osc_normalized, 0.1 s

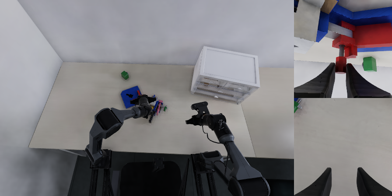R 209 -249 162, 37 9 -93, 23 -97 -1, 31. L 383 70 88, 74 13 -66, -17 99 0, 13. Camera -93 13 992, 46 2 -89, 3 -100 -1

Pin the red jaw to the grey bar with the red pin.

[0.000, 0.000, 0.000, 0.000, 0.000, 0.000, 0.37, 0.008, -0.001, 0.000, 0.003, 0.045, 0.000, 1.00]
